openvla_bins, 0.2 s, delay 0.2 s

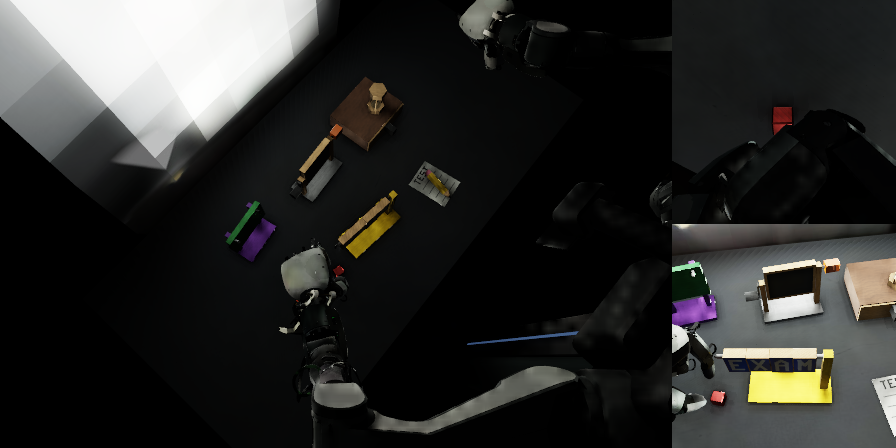R 322 -370 965, -19 35 92, -37 -89 26, 30, tips -48 -100 66, -48 -44 71, -30 -74 2, -42 -74 -12, -52 -71 -29. L -7 102 968, 48 -6 87, -53 -82 24, 30, tips 10 -97 78, 11 -41 79, 18 -73 14, 36 -72 6, 55 -70 -2. Camera 1011, 0 -29 -96

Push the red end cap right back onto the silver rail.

128 128 128 128 128 128 95 128 128 128 128 128 128 128 128 128 128 128 128 128 128 128 128 128 130 128 128 129 96 128 128 128 128 128 128 128 128 128 128 128 128 128 128 128
